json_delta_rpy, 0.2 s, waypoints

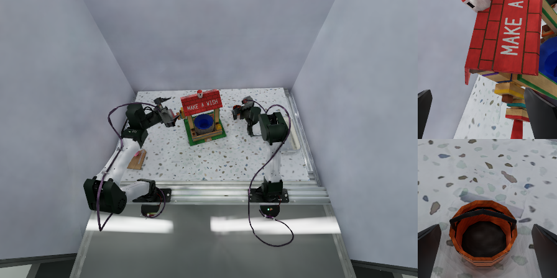R 546 -191 51, 91 40 -11, 41 -91 2, 84. L 346 164 301, 64 -76 -12, -59 -38 -71, 85. Camera -208 -47 932, 51 5 -86, 1 -100 -5

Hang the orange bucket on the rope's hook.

{"right": {"position": {"x": 2.9, "y": 4.1, "z": -11.6}, "rotation": {"roll": 0.6, "pitch": 0.7, "yaw": -0.7}, "grip": 0.99}, "left": {"position": {"x": 0.1, "y": 0.0, "z": -0.2}, "rotation": {"roll": 0.0, "pitch": 0.1, "yaw": 0.0}, "grip": 1.00}}
